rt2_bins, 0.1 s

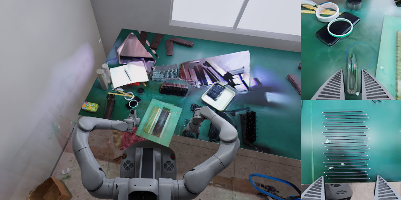R 476 -349 24, -1 0 -100, -21 -98 0, 108. L 622 115 23, 58 -4 -81, -8 -100 0, 40. Camera -114 -37 1420, 56 1 -83, 2 -100 0

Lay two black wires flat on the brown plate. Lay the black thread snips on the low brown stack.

0 128 128 128 128 128 128 24 128 128 128 128 128 128 172
